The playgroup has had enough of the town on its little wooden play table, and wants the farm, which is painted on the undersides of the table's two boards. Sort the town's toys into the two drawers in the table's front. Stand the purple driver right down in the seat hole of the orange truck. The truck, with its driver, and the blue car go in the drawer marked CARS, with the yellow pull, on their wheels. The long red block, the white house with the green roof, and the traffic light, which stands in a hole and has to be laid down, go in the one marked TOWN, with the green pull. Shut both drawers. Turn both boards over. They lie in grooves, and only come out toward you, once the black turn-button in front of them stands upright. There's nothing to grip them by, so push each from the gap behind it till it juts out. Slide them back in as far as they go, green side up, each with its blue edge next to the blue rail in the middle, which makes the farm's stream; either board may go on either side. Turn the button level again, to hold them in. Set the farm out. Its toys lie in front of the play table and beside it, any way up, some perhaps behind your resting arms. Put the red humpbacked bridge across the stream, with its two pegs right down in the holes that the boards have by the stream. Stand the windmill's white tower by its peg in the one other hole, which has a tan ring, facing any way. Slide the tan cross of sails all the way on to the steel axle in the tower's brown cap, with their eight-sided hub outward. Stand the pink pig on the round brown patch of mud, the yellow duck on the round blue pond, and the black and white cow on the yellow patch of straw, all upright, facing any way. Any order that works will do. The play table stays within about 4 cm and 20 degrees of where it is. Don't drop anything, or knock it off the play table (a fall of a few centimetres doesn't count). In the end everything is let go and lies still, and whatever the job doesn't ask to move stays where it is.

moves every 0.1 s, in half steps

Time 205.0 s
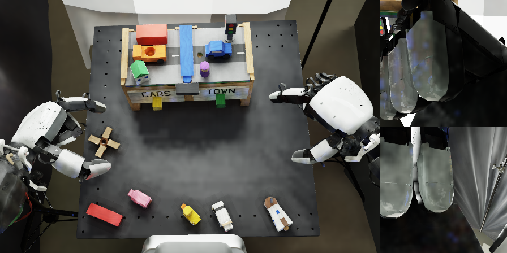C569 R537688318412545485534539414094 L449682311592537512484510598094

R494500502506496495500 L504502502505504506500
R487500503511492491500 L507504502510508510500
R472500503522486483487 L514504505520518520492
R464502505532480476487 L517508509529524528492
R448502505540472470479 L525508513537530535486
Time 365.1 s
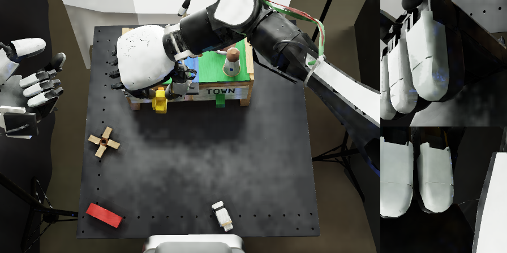C569 R477670330497586450600500494015 L431656342551475582534594508035

R467494601503546500490
R467502586500540500490
R477504558500526500490
R481504537500516500490
R489502516498508501490
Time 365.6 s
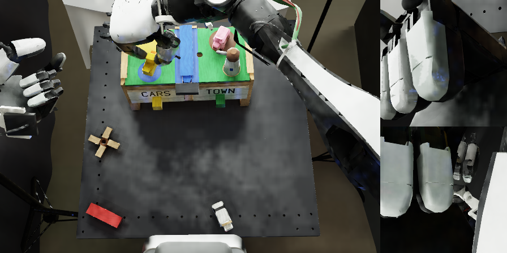C569 R473670346485587453595500469015 L431656342551475582534594508035

R492500503
hold
hold
hold
R500502500
R500506500
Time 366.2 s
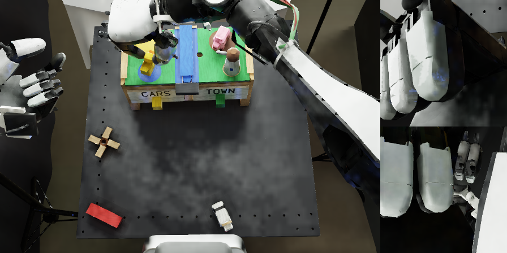C569 R472670346484586452595500468015 L431656342551475582534594508035

R500512500
R501516502
R501514502
R500512500
R499506498500500500519
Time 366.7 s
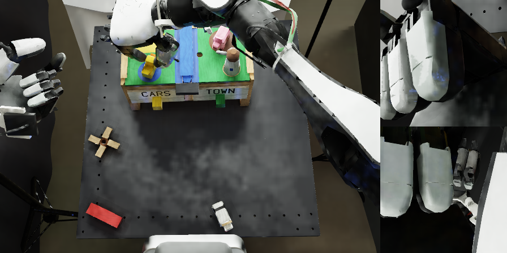C569 R472673347484586452595500468015 L431656342551475582534594508035

R499502498500500500519
R500500500502500499516
R501500502502500499510
R500500500500500500507
R500498500500500500506
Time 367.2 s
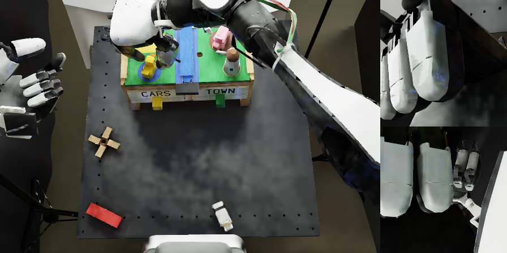C569 R472673347484587453595500467024 L431656342551475582534594508035

R501500502500500500505
R500500500500500500505
R500500500500500500505
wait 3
R500490500
R500482500
R500466500
R500454500
R502446493500496500505
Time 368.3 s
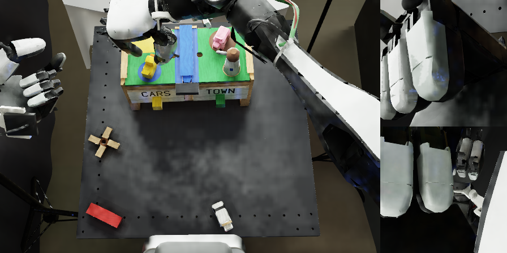C569 R472667346484586452595500467024 L431656342551475582534594508035

R505446484499492498505
R517460457496482498508
R528476438495476496508
R544498413492468496510
R555514400491462494508
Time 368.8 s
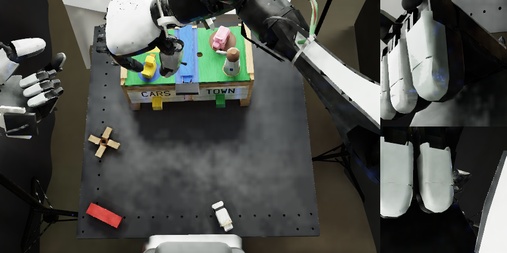C569 R476660333495585447599497486029 L431656342551475582534594508035

R560530391488460494508
R560540391487462493507
R559552392487462493506
R555558395485462494505
R552568397485464494505
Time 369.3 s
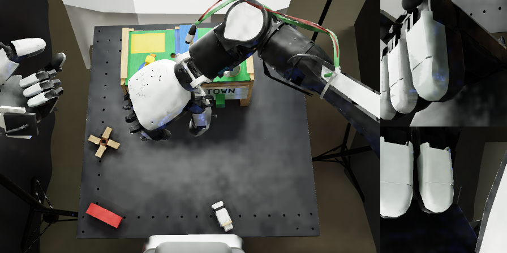C569 R488671307519579441598492521031 L431656342551475582534594508035

R550572401487464493500
R547580404487466493500
R544584406487468493500
R538576421490474493500
R533566432491476494500
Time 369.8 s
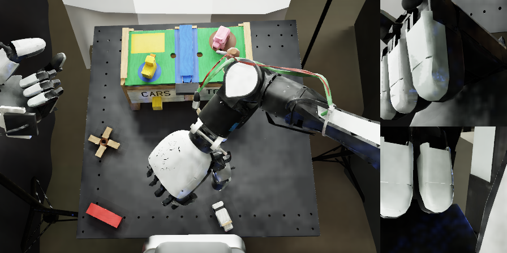C569 R497690287538572443588490547032 L431656342551475582534594508035

R524548452492484496500
R516534465495490496500
R508516484499494498500
R502504493
hold
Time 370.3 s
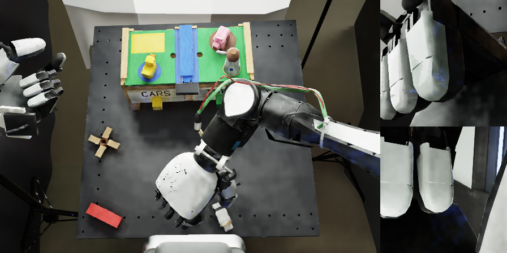C569 R500696281544570443584490553032 L431656342551475582534594508035

hold
R506502498
R512504499
R520514500
R526522501
R522530499
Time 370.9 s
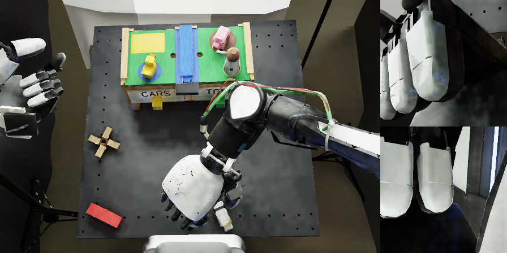C569 R503699281544571444584491554032 L431656342551475582534594508035

R516534501
R509528498
R504520502
R501510502497502500466
R498506501497502500466
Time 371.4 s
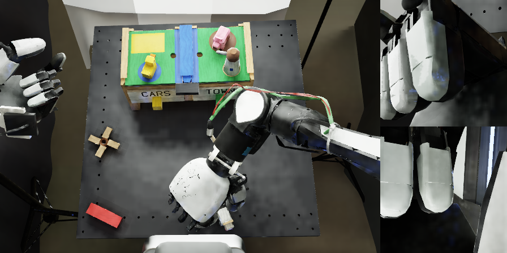C569 R505703281544570443584491553021 L431656342551475582534594508035

R497502500500500500481
R499502498500500500483
R499502498500500500483
R498502501500500500483
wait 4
R498490501
R498478501501502502490
R495456514502514506490
R491440524501522512490
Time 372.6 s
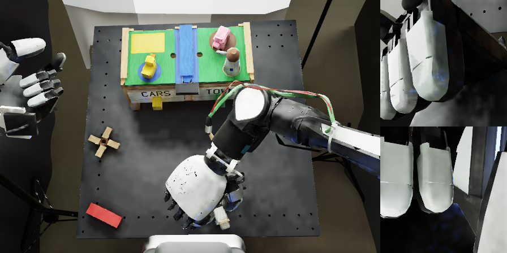C569 R503699281539571441587493549021 L431656342551475582534594508035

R489430549503538518490
R487428563504552522490
R483430573505562526490
R484434578506566528490
R484434578505568529490
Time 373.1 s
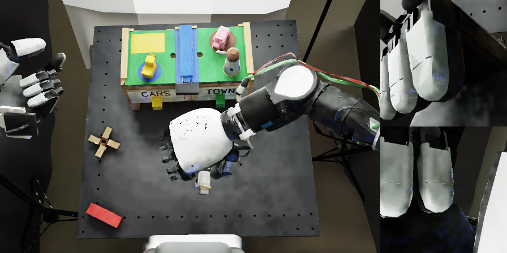C569 R496683296495577436599512506021 L431656342551475582534594508035

R484434578505568529490
R484438575503566528490
R483440571501564527490
R481450567500560523490
R481458567499556518490
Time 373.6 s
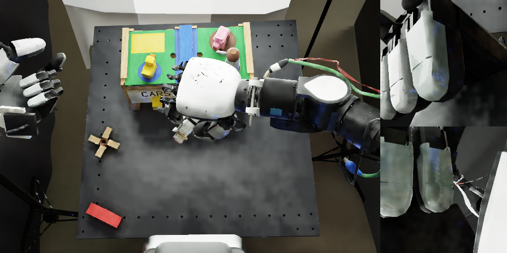C569 R490670315448573455584534457021 L431656342551475582534594508036

R475466572497548510490
R467472576495544504490
R454472588497538492490
R444472588487536487490
R445472593488530481490
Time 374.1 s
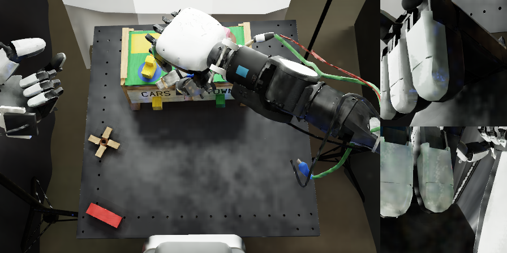C569 R483665336440576475565528429021 L431656342551475582534594508036

R443470587484526482490
R447474569476522488490
R452476559477516490490
R459478549475512494490
R467480546475510497490
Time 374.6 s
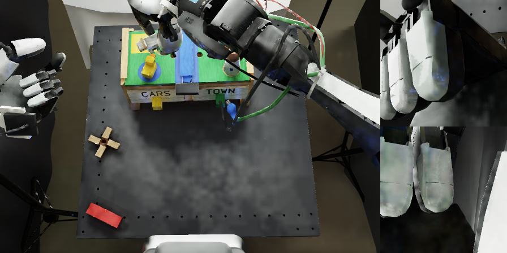C569 R475662352446579469556506417021 L431656342551475582534594508036

R470496540476512501490
R472510539476514505490
R478524534481514505490
R483534528481514505490
R487532520488510504490
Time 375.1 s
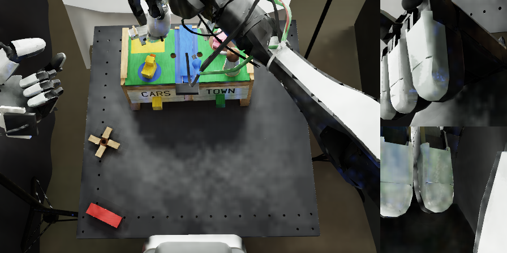C569 R471667359442572461548492413021 L431656342551475582534594508036

R489524516491510504490
R496510511497506502490
R498498507
R500492507
R500492507
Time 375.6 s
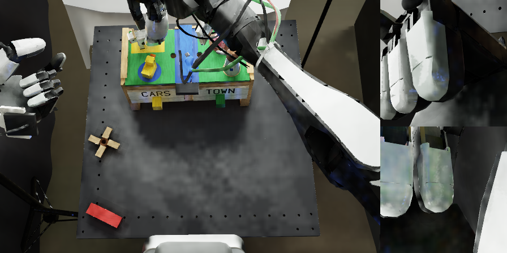C569 R470671360441570460546489412021 L431656342551475582534594508036

R502492506
R502492506
R502492506
R501494504
hold
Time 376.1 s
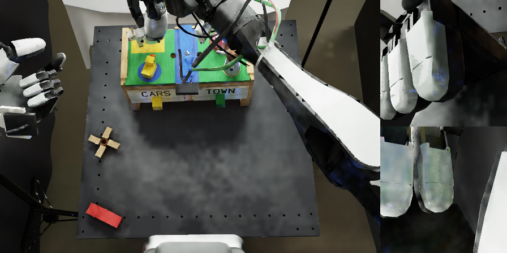C569 R470670360440570461546490412021 L431656342551475582534594508036

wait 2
R501504502
R501508502
R501514502
R501518502497498500490
R503518500
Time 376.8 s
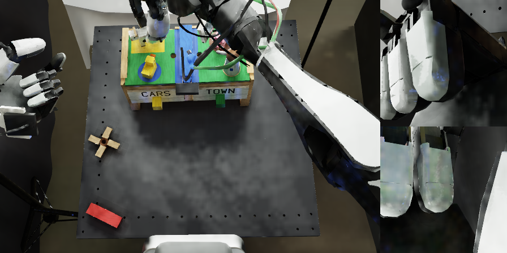C569 R471671361440570461546490412021 L431656342551475582534594508036

R499514498
R498508497499498498519
R498504497499498498519
R498502497500500500515
R498504497500500500509
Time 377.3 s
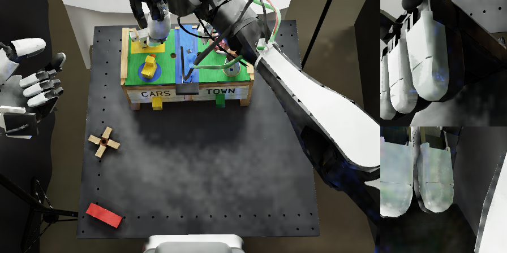C569 R471672361440570461546489412027 L431656342551475582534594508036

R500504497499500498507
R499502498500500500506
R500502500500500500505
R500500500500500500505
R500500500500500500505
R500500500500500500505
R500500500500500500505
R500500500500500500505
R500492500 L502502496504504505500
R500484500 L503504490507508512500
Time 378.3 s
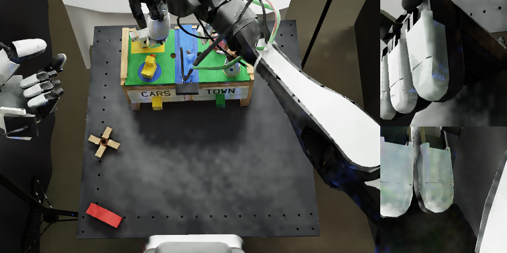C569 R470672361441570460546489412030 L431656341554475580531595509036

R500466500 L504512482517514525500
R501448502 L508516474524520535500
R503434500 L507522467530526543500
R506428498 L508522461535532549500
R522438493500502500500 L507524460536532553500
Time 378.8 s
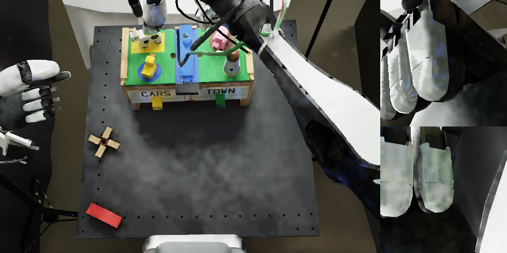C569 R470659360440570460546489412030 L434662333579481559501596529036

R540448492 L507524460537532552500
R569466488503504498500 L512526453535532549500
R589480482503508498500 L513530447532528548500
R613486476504508495500 L519538433526524548500
R626488474502510496500 L522544423521520544500
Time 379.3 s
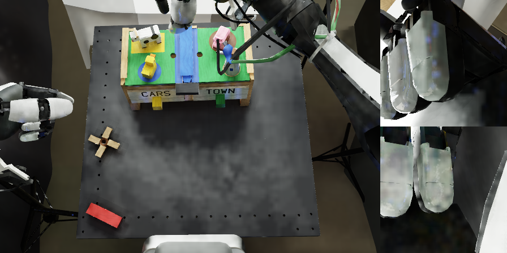C569 R486652355440571464542490410030 L437670321594507534473577558036

R635492472503512498500 L524546416519522541500
R640496469503512498500 L526546415519526541500
R643506466502514499500 L522538427523534543500
R643512466501514502500 L520534437524542545500
R642518465501516502500 L520526450527546542500
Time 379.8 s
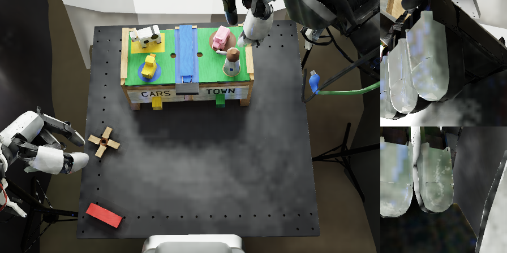C569 R515652348438573471534492406030 L441681303591540511468551580036

R639520464500516500500 L516524455528548544500
R639526464500516500500 L516524455527548542500
R636528464500518503500 L518524454527548542500
R633536463500518503500 L519526453526550541500
R630542463501518502500 L522526450526552538500
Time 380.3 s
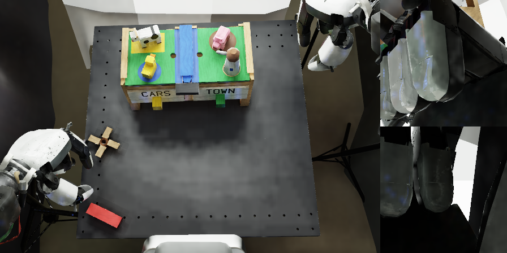C569 R545659340435573478524492403030 L443688293567574490494519598036

R624550465502520503500 L521528449528554537500
R623556464502520503500 L523530445528554537500
R611550468501518502500 L523530447523548530500
R598542470500518503500 L525526451518542524500
R568528481501512502500 L519520463512530516500
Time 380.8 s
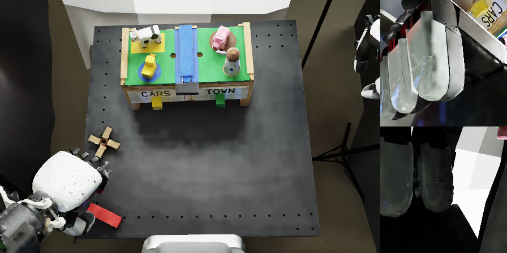C569 R569670332432573487512494401030 L446694282535593487533501594036

R547520486500510500500 L517514472508520507500
R524510495 L509508486502508503500
R509504498 L505504494
L502500496
hold
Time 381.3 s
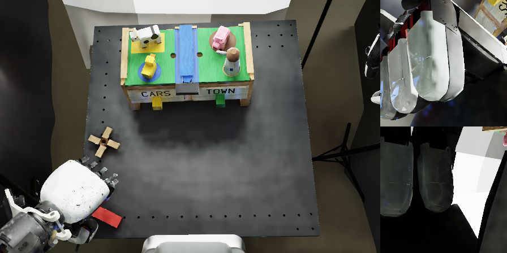C569 R573672331432573489510494401030 L447696280531594487539500592036

hold
L502508499
L502516499500502500500
L500530497499506498500
L499540498500506500500
L499538498
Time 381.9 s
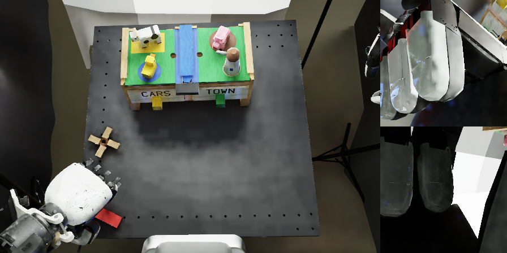C569 R573672331432573489509494401030 L447701280531594487542499591036

L502528496499504498500
L502516499499502498462
L498506501500500500462
L498502501500500500477
L498502501500500500484
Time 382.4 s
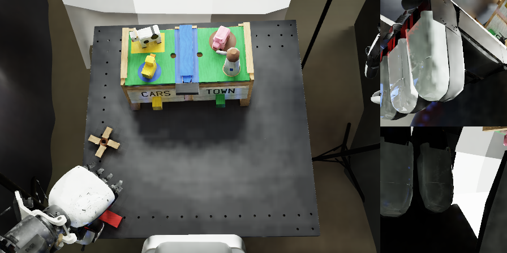C569 R573672331432573489509494401030 L448704279531594486543499590020

L498500501500500500484
L498500501500500500484
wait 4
L500488500
L501478502
L509458511502502496490
L514442525504502495490
L520432543507502492490
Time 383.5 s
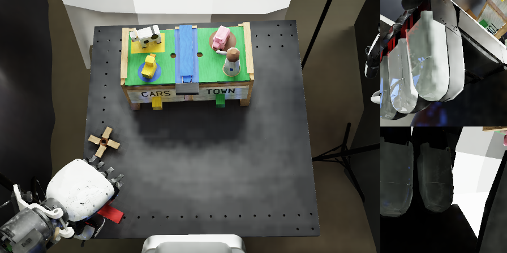C569 R573672331432573489509494401030 L450696281535593485544499590020

L523428553508502491490
L526434561508502491490
L526440563508502491490
L527444565507502490490
L529446564506502488490
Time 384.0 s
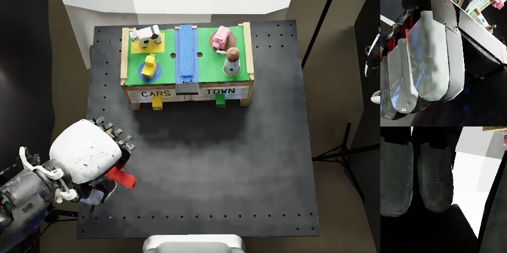C569 R573672331432573489509494401030 L458681295543589488546490588020

L528446567506502488490
L531444570507502487490
L539450574507502490490
L541454577506500491490
L549462584499494496490
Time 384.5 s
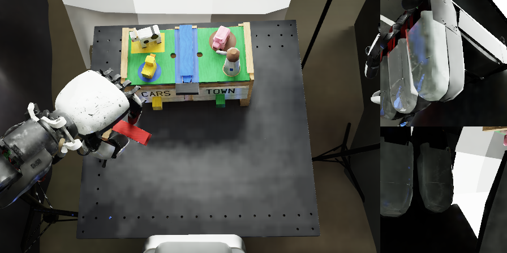C569 R573672331432573489509494401030 L465669312551585492544483588020

L555466591494490502490
L566472593487484510490
L571474597487480515490
L571476597489478521490
L574474590487474520490
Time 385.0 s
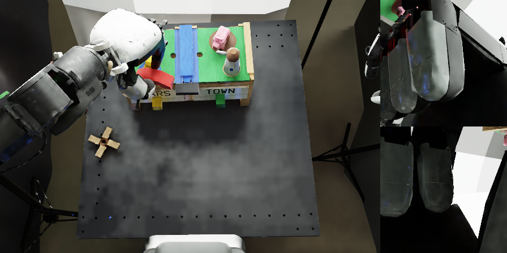C569 R573672331432573489509494401030 L476663335544590492526496596020

L572486581490470520490
L567498575495466519490
L557518557498470514490
L550532545502476509490
L534540524501486504490
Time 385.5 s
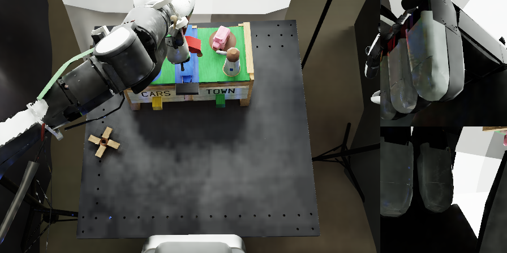C569 R573672331432573489509494401030 L489665351536593500501500600020

L518536514502490503490
L508520507
L504508502
hold
hold
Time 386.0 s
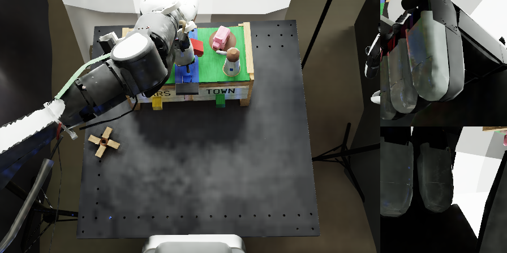C569 R573672331432573489509494401030 L489670352535594501496500600020

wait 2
L500504500
L500508500
L500516500
L499522498
L499518498
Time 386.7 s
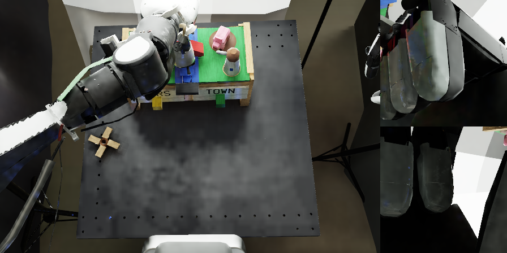C569 R573672331432573489509494401030 L489672352535594502496499600020

L500512500
L500506500
hold
hold
hold
L500500500498500501517
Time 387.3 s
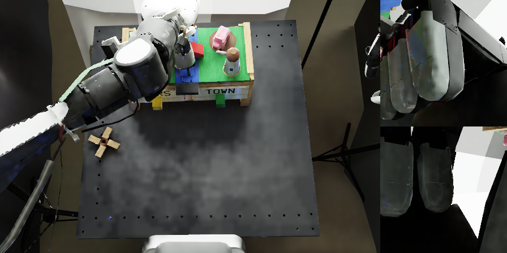C569 R573672331432573489509494401030 L489673352535594502496499600020

L500500500498500501517
L500500500500500500514
L500500500500500500508
L500500500500500500506
L500500500500500500505
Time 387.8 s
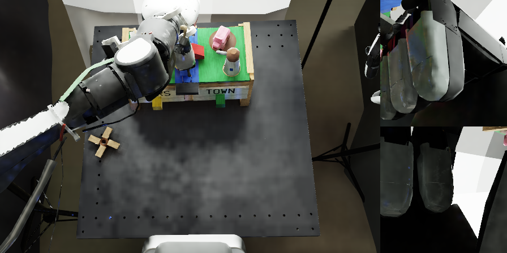C569 R573672331432573489509494401030 L489673352535594502496499600027

L500500500500500500505
L502500499500500500505
L500500500500500500505
L500500500500500500505
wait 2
L496492501
L493484500
L487470503
L481458505
L470450503500500497510
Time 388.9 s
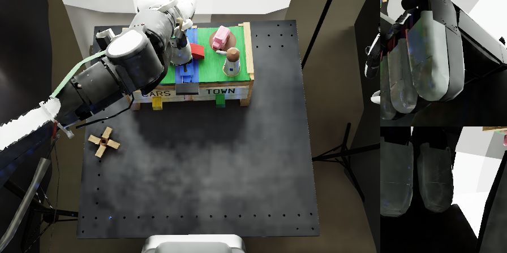C569 R573672331432573489509494401030 L487667352535594501498500600028

L466450498501500492510
L459460486501504482526
L449472476502510473524
L436484463503514465537
L423492456504514462531
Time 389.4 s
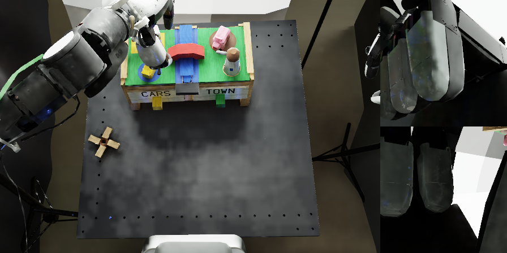C569 R573672331432573489509494401030 L480659347553584498508498600056

L421498452502514466530
L423498456501514472521
L434496463499510483514
L444494470497508490509
L452496466496510495506
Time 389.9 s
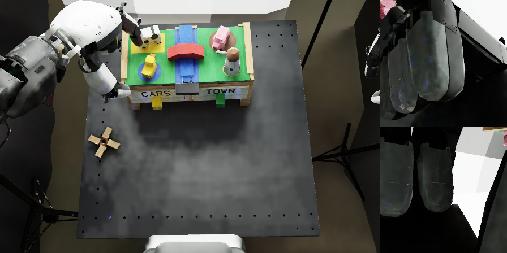C569 R573672331432573489509494401030 L465660336563577488522497598077

L453496465495508496505
L452506464494504499505
L451516462493500500500
L456532466497494502500
L460546468499490506500
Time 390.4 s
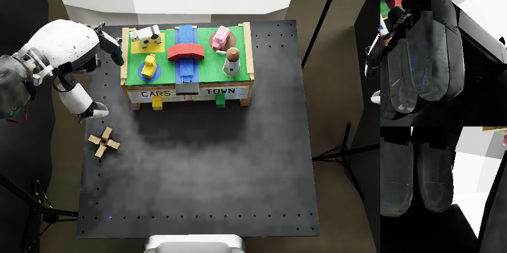C569 R573672331432573489509494401030 L455664328563576485524500597078

L465558471503488510500
L473562475507488512500
L479566479509492511500
L481566479507494510500
L480564480505500504500
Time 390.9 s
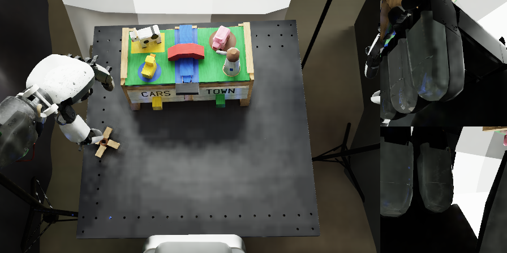C569 R573672331432573489509494401030 L449679323558581493516497599079

L483564481499504496500
L478566484497510492500
L476570485496512488500
L477564490496514488500
L480558490496516488500
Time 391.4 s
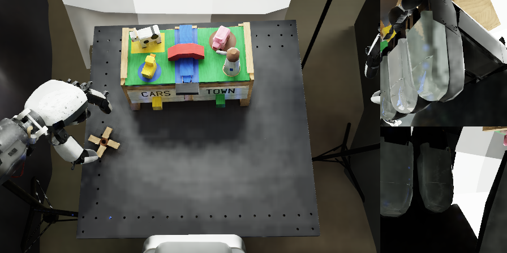C569 R573672331432573489509494401030 L444693318566574485523499597079

L486542495497512490500
L490532497498510494500
L497516500499506496500
L500508503
hold
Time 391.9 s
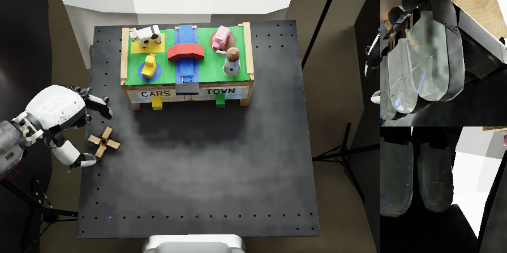C569 R573672331432573489509494401030 L443698318568571480529499596079

hold
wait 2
L500508500
L500516500
L502530499
L502540499
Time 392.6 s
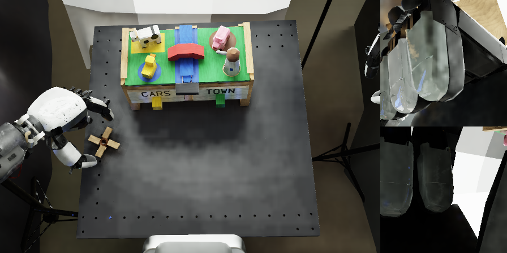C569 R573672331432573489509494401030 L443702318568571480529499596079

L502536499
L503528498
L503516500500500500460
L501506502500500500460
L501500502500500500460
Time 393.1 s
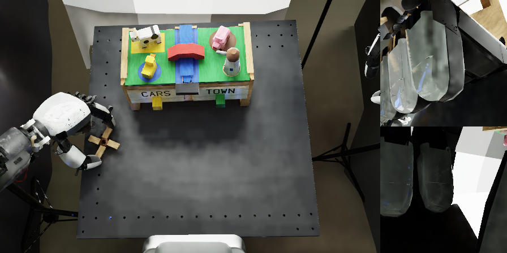C569 R573672331432573489509494401030 L443706318568570480529499596065

L500500500500498500460
L498500501500498500460
L500500500500500500460
hold
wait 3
L501486502
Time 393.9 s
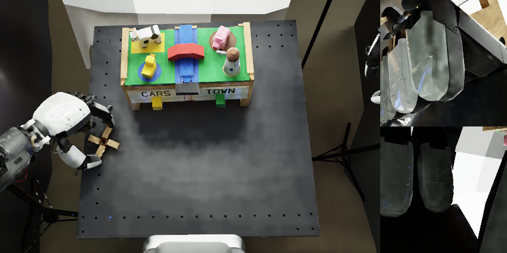C569 R573672331432573489509494401030 L443706318568571480529499596064

L501474502
L510450503504500502490
L512428509509500506490
L523408513515502506490
L527398515520502507490
